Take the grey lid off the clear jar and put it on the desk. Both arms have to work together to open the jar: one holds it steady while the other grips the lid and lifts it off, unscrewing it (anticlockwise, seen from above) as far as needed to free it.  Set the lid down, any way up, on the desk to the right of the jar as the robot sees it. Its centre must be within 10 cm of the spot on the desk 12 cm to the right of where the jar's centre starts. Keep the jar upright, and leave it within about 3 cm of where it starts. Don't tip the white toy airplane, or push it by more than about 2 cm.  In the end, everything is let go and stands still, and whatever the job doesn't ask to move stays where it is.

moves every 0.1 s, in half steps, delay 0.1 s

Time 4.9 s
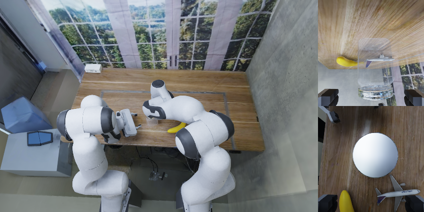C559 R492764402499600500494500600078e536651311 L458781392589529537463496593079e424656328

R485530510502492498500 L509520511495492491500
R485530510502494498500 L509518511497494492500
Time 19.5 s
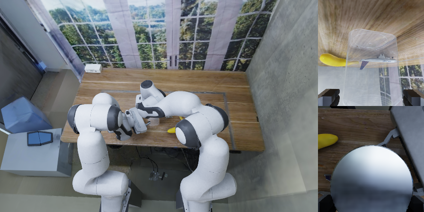C559 R479769407503600502400503499077e537657323 L472786400588526540458500591076e429662335

R495496507495498507490 L498496500
R495498507 L498496500
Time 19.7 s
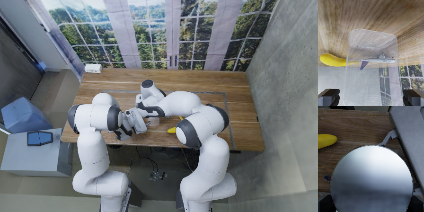C559 R479769407502600501400502499077e537657323 L472786400588526540459500591076e429662335

R495500505 L498496500
R494504503 L498496500
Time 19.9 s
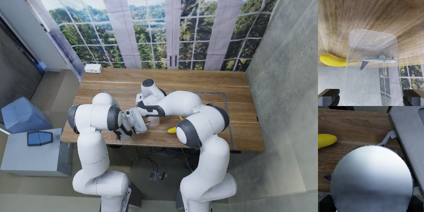C559 R479768407501600500400501498077e537657323 L472786400588526540458500591076e429662335

R494506503 L498496500
R496508502 L500496500
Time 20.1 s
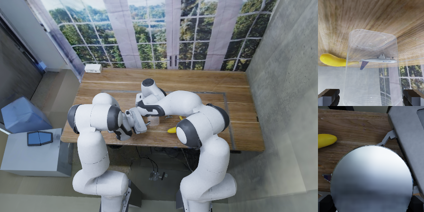C559 R479768407500600500400500498077e537657323 L472786400588526540458500591076e429662335

R498508502 L500496498
R498506502 L500496498
R498506502 L500496498
